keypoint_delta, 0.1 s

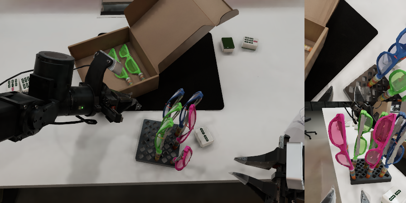R 171 498 148, -95 10 31, 31 -2 95, 28. L -56 503 304, 76 55 36, 60 -35 -72, 22. Camera 603, 0 86 51, 100 0 0

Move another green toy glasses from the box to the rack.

R500500500501500504499500496 L514485527480528501478530484
